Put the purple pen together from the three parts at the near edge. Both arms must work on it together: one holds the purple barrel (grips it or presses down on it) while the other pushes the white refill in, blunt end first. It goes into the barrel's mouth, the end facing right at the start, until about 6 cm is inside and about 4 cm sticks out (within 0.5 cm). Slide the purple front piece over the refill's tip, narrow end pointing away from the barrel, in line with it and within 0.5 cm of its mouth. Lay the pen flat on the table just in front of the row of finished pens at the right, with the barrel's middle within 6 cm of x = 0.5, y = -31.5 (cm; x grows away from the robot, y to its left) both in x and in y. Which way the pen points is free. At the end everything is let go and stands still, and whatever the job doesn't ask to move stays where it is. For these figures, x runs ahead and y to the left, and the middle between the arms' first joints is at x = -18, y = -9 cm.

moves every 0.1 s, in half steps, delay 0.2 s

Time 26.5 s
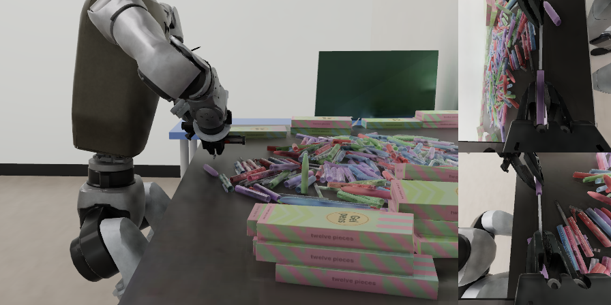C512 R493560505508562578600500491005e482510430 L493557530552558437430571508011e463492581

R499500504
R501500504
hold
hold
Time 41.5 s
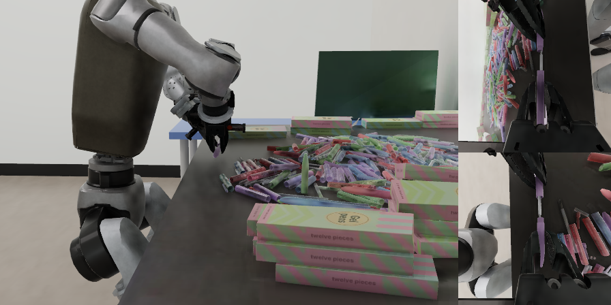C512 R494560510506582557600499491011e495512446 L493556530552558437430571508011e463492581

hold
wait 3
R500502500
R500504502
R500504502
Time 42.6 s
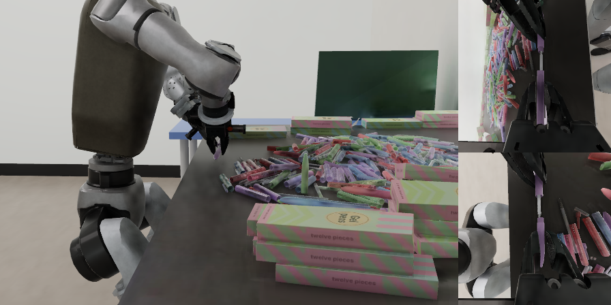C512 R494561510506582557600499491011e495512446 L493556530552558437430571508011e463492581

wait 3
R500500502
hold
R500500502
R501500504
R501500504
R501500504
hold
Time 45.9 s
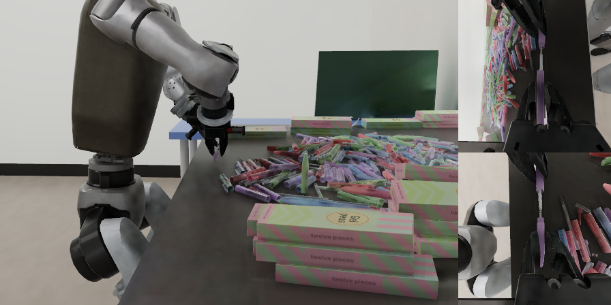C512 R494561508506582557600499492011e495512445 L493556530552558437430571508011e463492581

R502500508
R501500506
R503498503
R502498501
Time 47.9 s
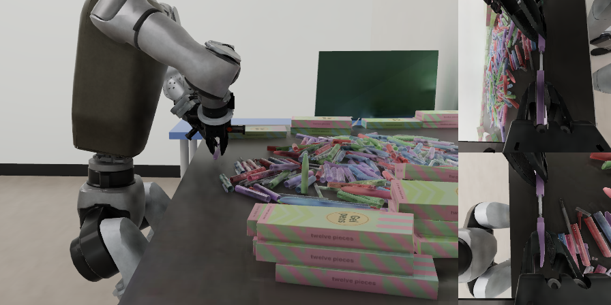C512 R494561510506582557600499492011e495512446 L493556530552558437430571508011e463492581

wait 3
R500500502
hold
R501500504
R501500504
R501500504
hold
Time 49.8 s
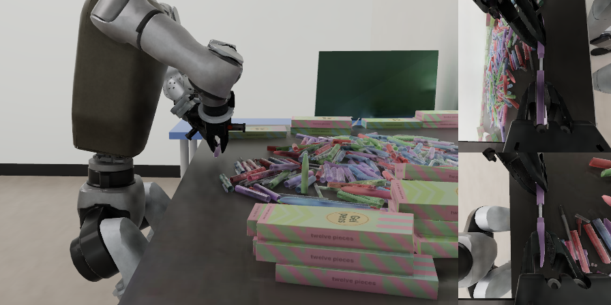C512 R494561513506582557600499492011e496512450 L493556530552558437430571508011e463492581

R502500510
R502500510
R501500512
R503500512
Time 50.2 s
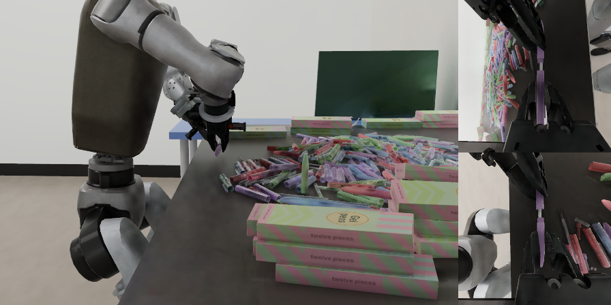C512 R494561515506582557600499492011e497513452 L493556530552558437430571508011e463492581

R503500512
R503500512
R502500510
R500500510
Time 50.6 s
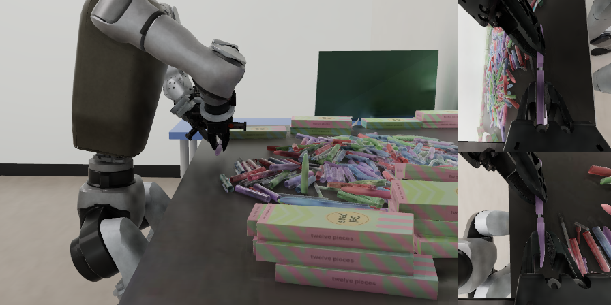C512 R495561517506582557600499491011e498513454 L493556530552558437430571508011e463492581

R501498512
R501498512
R503500512
R502500510
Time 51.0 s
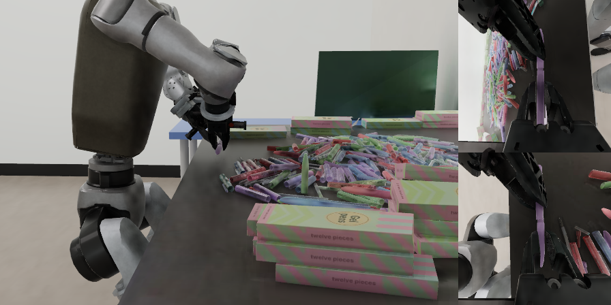C512 R495561519506582557600499492011e498513456 L493556530552558437430571508011e463492581

R502500508
R501500506
R500498502
R500498498
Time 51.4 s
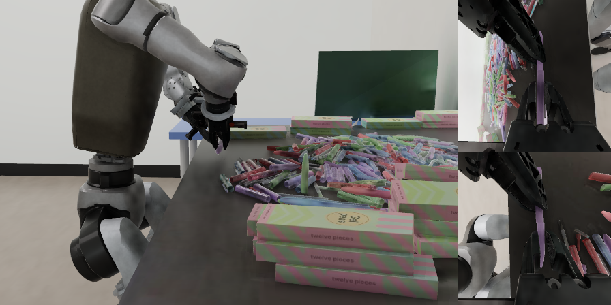C512 R495561520506583556600499491011e498513457 L493557530552559438430571508011e463492581

hold
hold
hold
hold
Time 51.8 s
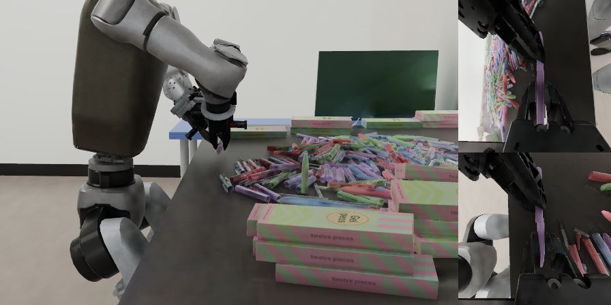C512 R495561520506583556600499492011e498513457 L493556530552558437430571508011e463492581

hold
hold
hold
R499498502
R497498503
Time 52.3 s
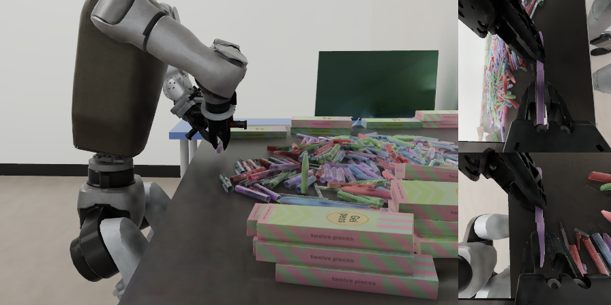C512 R495561520506582556600499491011e498513457 L493556530552558437430571508011e463492581

hold
R496498501
R496498501
R496498501
hold
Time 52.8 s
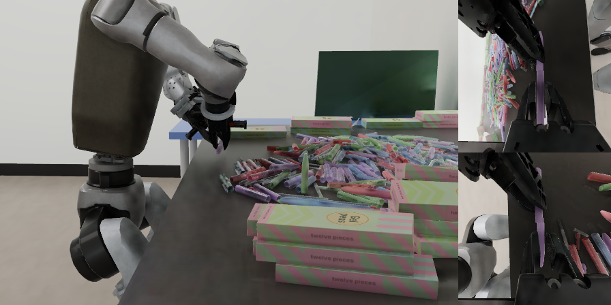C512 R495561520507582556600498491011e498513457 L493556530552558437430571508011e463492581

hold
hold
L500500502500500498514
R498498500 L500502502500500498510
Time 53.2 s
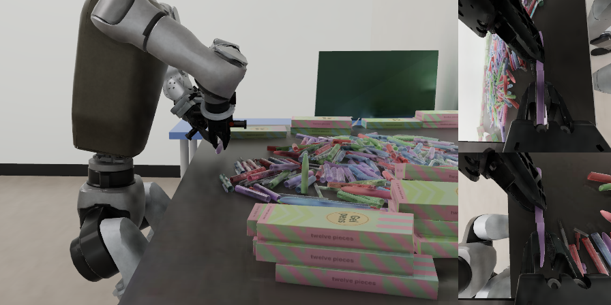C512 R495561520507582556600498491011e498513457 L493556530552558437430571508011e463492581

L500502502500500500531
R500504494 L499502504502500500524
R502502485 L498498507502500500520
R503500479 L499496511502500500508
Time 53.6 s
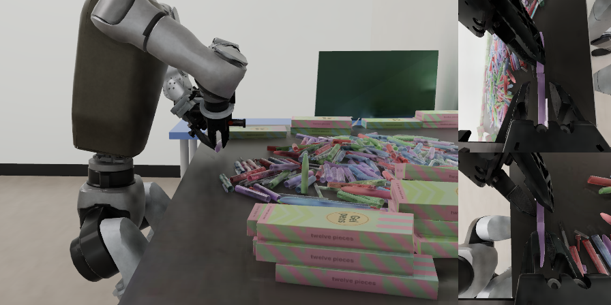C512 R494560521506582557600499491011e498513457 L493556530552558437430571507042e463491581

R505498470498502500490 L498494515
R504498466 L498492515
R505500462498504500490 L499492519
R501500473 L500494515
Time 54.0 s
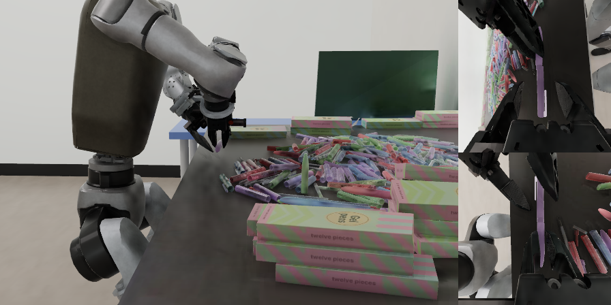C512 R495559517506582557600499491011e498513453 L493555531552558437430571508050e464489581

R503498472 L500496515
R505498470 L500498515
R507500461 L498498517
R503498464500502498490 L498498515
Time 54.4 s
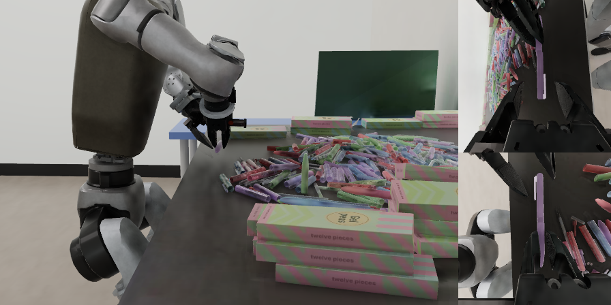C512 R495558512506582557599500490011e496511448 L492554533552557436430571508050e465486580

R505498464 L498498515
R505498464 L498498515
R506498466500502498490 L498498515
R507500463 L498498515
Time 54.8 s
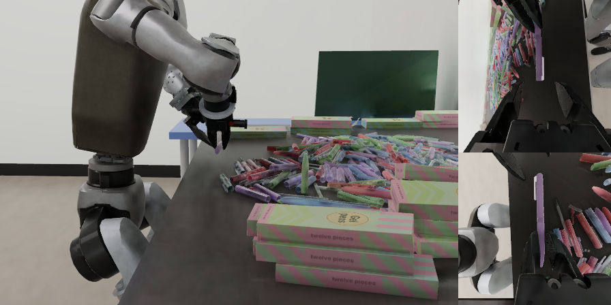C512 R495558506507581558599500489011e494509442 L492553535552557436430571508050e466484580

R507500463498504499490 L498498515
R507500463 L498498515
R505500470 L500500515
R507502469500502498490 L499502513
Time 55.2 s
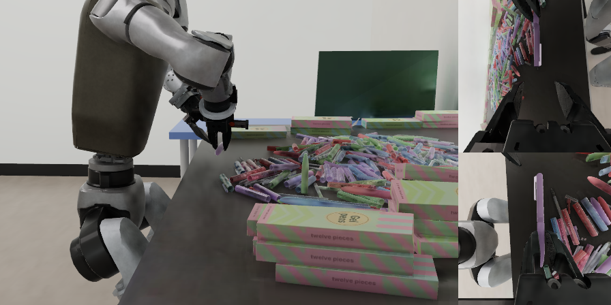C512 R495557501507581558599500487011e491507436 L492552536552557436430571508050e467483579

R506502468 L499502511
R509502461497504497490 L499502511
R505500462 L499502513
R504502460498504499490 L499502513
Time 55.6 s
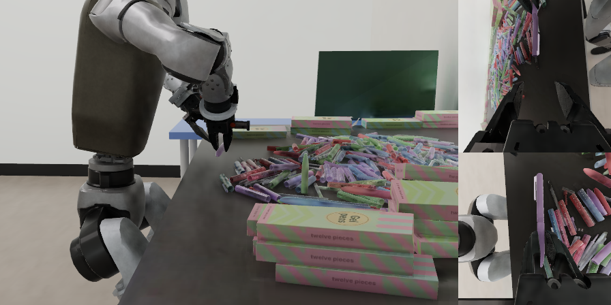C512 R496556496509581558599499486011e488504432 L492551537552557436430571507050e467482579

R504504468 L499502513
R504504468 L500502508
R504504466 L500504508
R506504457496504499490 L500504508
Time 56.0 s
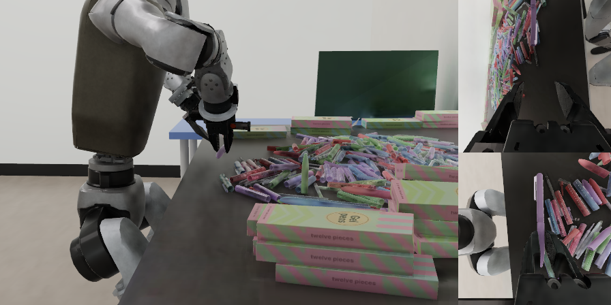C512 R497556491510580559599499485011e483501427 L492551537552557436430571507050e468481579

R502506458 L500504508
R502506458 L500504508
R502506467 L500504508
R501506465496502501490 L500504508
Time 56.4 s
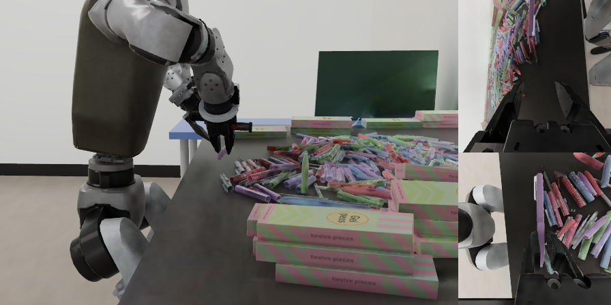C512 R497555485511581558599499483011e479498424 L492551537552557436430571507050e468481579

R502508460 L500504508
R503508454496506501490 L500502506
R503508456496506501490
R503508456496504501490
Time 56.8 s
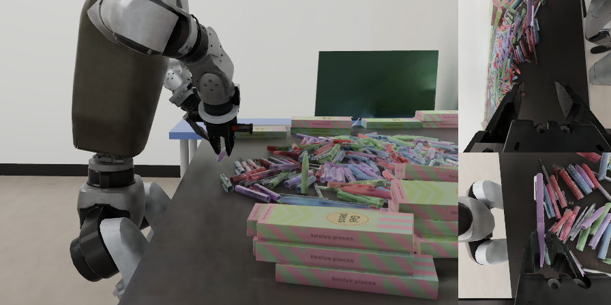C512 R497555480511580558599499483011e475495422 L492551538552558437430571508050e468481579

R503508462
R502508460496504501490
R500508459496504501490
R501510454496506501490
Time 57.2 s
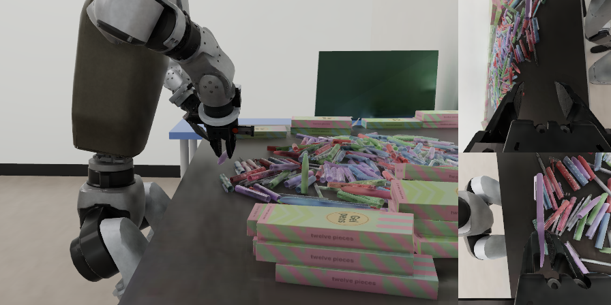C512 R498555475512580559598499482011e470492420 L492551538552558437430571508050e468481578

R501510454496504501490
R501508454496504501490
R500508459494504501490
R500510457494504501490
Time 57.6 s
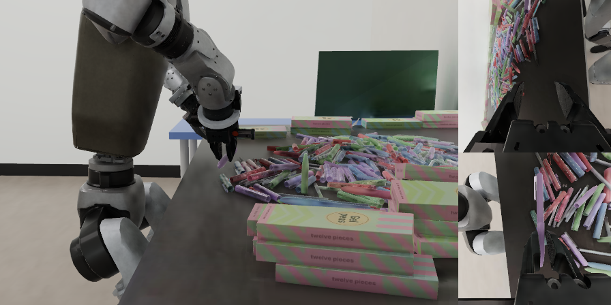C512 R498555469513580559598499480011e467489419 L492551538552558437430571508050e468481578

R497510455494504501490
R498510451494506501490
R498510451496506501490
R498510451497504503490
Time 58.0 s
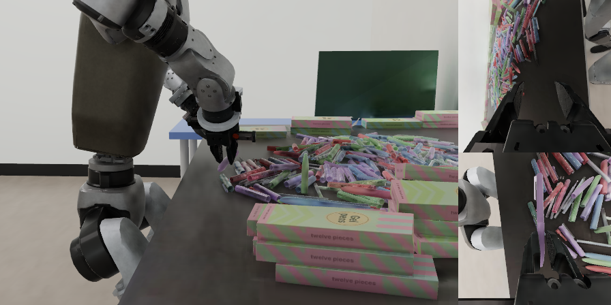C512 R498555464514580559598498479011e465487419 L492551538552558437430571508050e468481578

R497510455495504503490
R497510455494504501490
R494512452494506501490
R495512448494506501490
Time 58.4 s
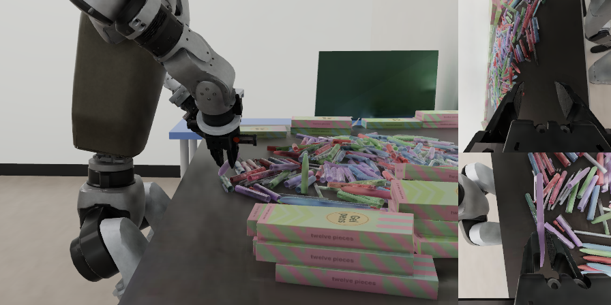C512 R499556459514579559598498478011e463486419 L492551538552558437430571508050e468481578

R495510448495506503490
R495510448495506503490
R493510454493506504490
R492512452493506504490
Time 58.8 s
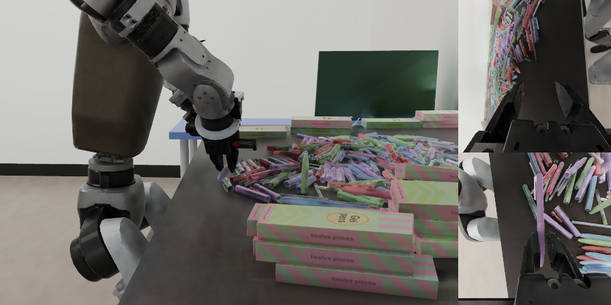C512 R499556454516579559597498477011e462485419 L492551538552558437430571508050e468481578

R492512451493504504490
R490514445493506504490
R491512447495506503490
R491512447495506503490
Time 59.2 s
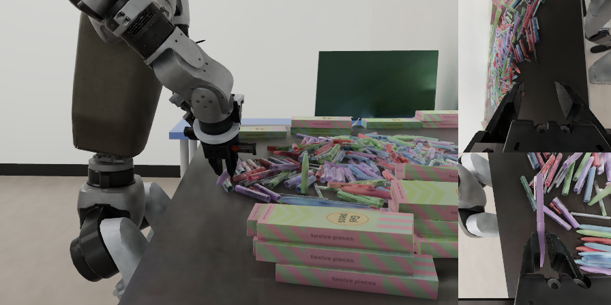C512 R499557449516579559597498476011e461485419 L492551538552558437430571508050e468481578

R492510451494506501490
R488512453495506503490
R486514452495506503490
R487514450493506504490
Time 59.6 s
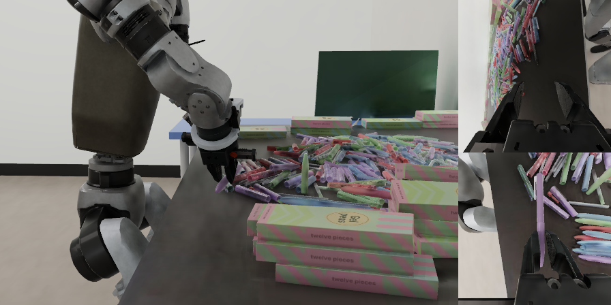C512 R498558444517579559597498476011e461485419 L492551538552558437430571508050e468481578

R487514448495506503490
R487514448495506503490
R488512453495508503490
R486512454495508503490
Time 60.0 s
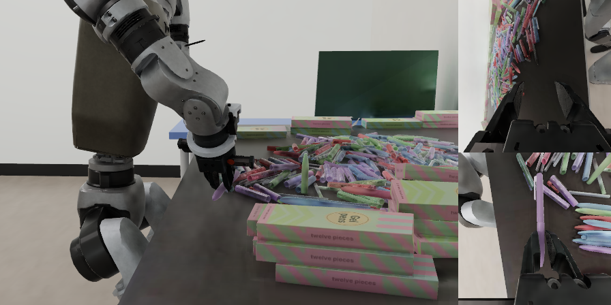C512 R497559438517579559597498475011e461487419 L492551538552558437430571508050e468481578

R482514453495508505490
R481518449493508506490
R482516451493506504490
R480516453493506504490
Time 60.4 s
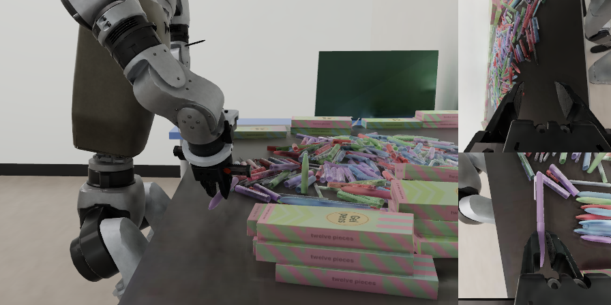C512 R496561434518579559596498474011e461489419 L492551538552558437430571508050e468481578

R479516456493506504490
R481518464491506506490
R486518470489506505490
R488518478491506506490
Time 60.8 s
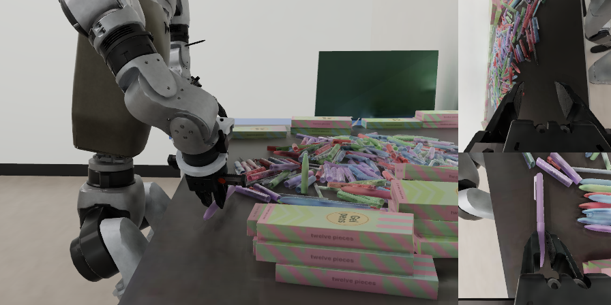C512 R495563430519579559596497473011e462491419 L492551538552558437430571508050e468481578

R486518479491504506490
R487516481491504506490
R486514479491504506490
R487512481491504506490
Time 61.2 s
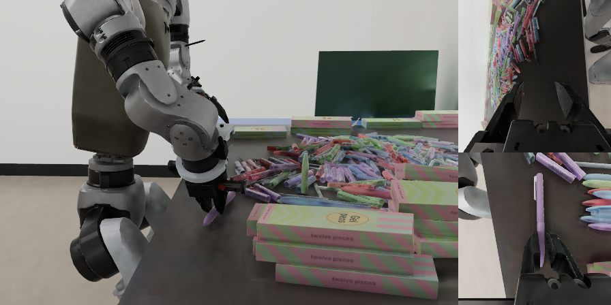C512 R495565430519579559596498473011e462493419 L492551538552558437430571508050e468481578

R487510481491504504490
R486508479491504504514
R486506479491504506507
R484506479493504506515
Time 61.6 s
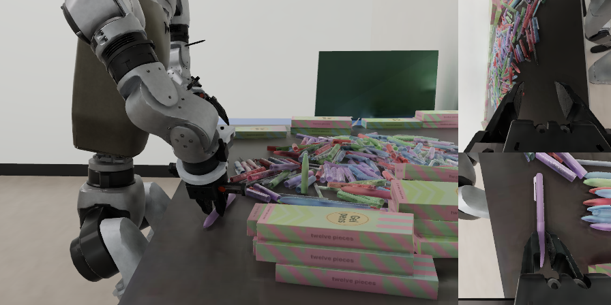C512 R495566431519579558596497473013e462493419 L492551538552558437430571508050e468481578

R486504479493504506509
R486492477493504506522
R485480475493504506518
R488474476493504504510
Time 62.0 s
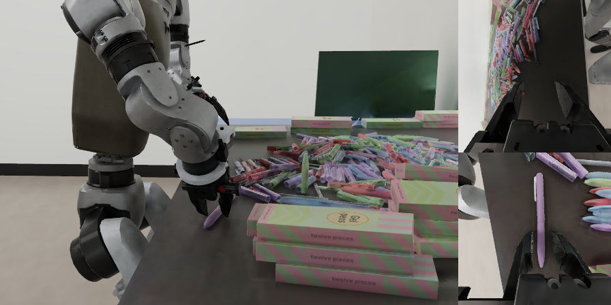C512 R495566431518579558596498473034e462492419 L492551538552558437430571508050e468481578

R490482478493506504500
R491484480493506504500
R492482477493506504500
R492480477493504504500
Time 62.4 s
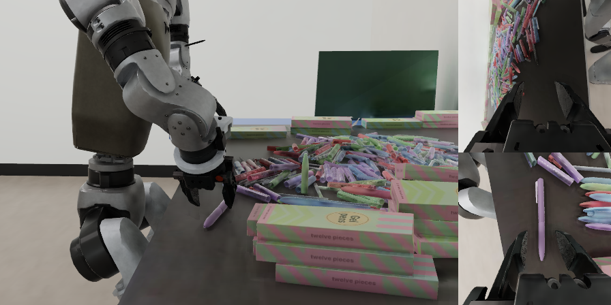C512 R494562430518580558596498473043e461489419 L492551538552558437430571508050e468481578

R493482479495504503500
R493484479495506503500
R494484477495506503500
R495484479493506504500
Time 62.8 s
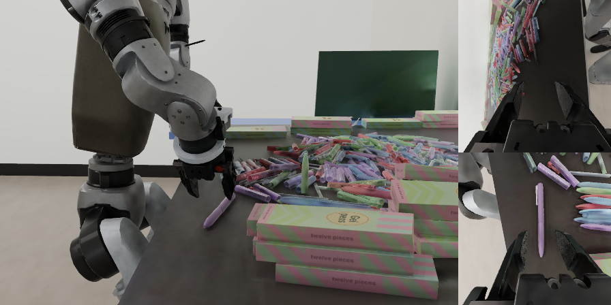C512 R494558430518580558596498473043e460486419 L492551538552558437430571508050e468481578

R495486479493506504500
R493488479493506504500
R493492479495506503500
R494492477492506502500
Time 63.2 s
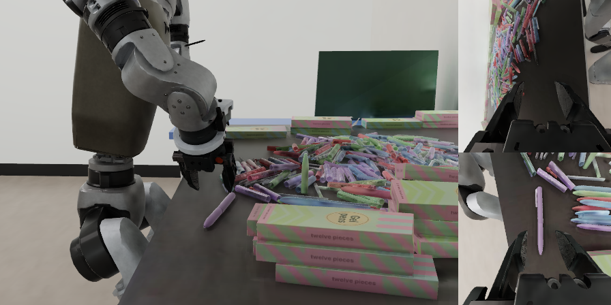C512 R494556430517580558596499473043e460485419 L492551538552558437430571508050e468481578

R495494479492504502500
R495492479492504502500
R493492479495504503500
R492492477495506503500
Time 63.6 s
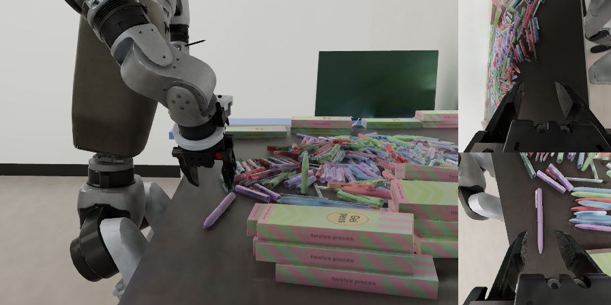C512 R494554430518580558596498473043e459484419 L492551538552558437430571508050e468481578

R495490479494506501500
R494490477492506502500
R495490479492506502500
R495492479493506504500
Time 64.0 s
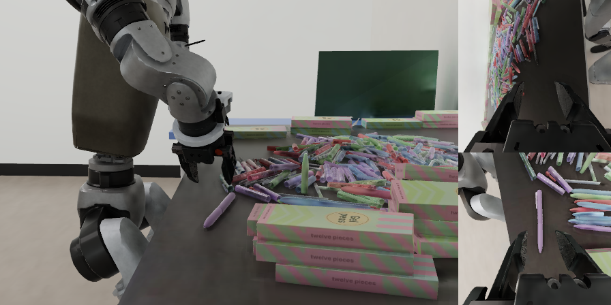C512 R494553429517580558596498473043e459483419 L492551538552558437430571508050e468481578

R494492477493506504500
R495494479493506504500
R495496479494506501500
R495498479494506501500
